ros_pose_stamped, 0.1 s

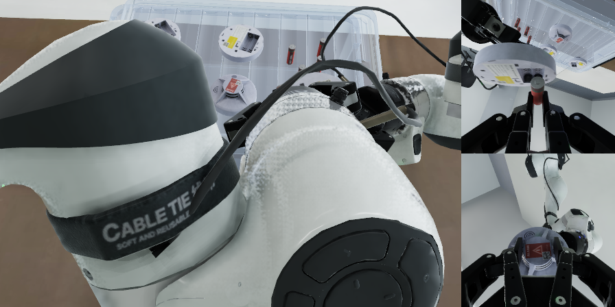R 311 -63 453, -52 73 45, -78 -62 11, 46. L 303 -23 517, 77 3 -64, -24 94 -26, 13. Camera 1 13 910, 50 4 -87, 7 -100 -1
right_pose: {position: {x: 0.3109, y: -0.0628, z: 0.4531}, orientation: {x: -0.449, y: 0.268, z: 0.780, w: 0.344}}
right_gripper: {position: 0.0455}
left_pose: {position: {x: 0.3027, y: -0.0234, z: 0.5167}, orientation: {x: -0.167, y: 0.889, z: -0.064, w: 0.421}}
left_gripper: {position: 0.0130}

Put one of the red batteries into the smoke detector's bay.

right_pose: {position: {x: 0.3109, y: -0.0628, z: 0.4530}, orientation: {x: -0.449, y: 0.268, z: 0.780, w: 0.343}}
right_gripper: {position: 0.0055}
left_pose: {position: {x: 0.3058, y: -0.0243, z: 0.5048}, orientation: {x: -0.166, y: 0.889, z: -0.064, w: 0.421}}
left_gripper: {position: 0.0000}
